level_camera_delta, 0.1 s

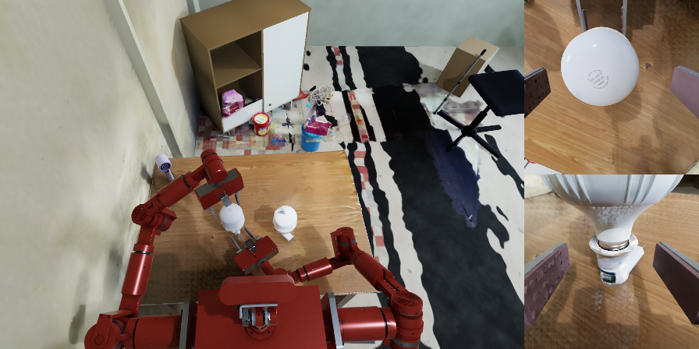R -111 1215 486, -56 27 78, 82 4 57, 65. L -149 1036 519, 7 99 -8, -84 1 -54, 94. Camera 1263, -1 84 54, 100 1 0

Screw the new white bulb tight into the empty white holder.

R518492475500500500499 L500500500499499499500
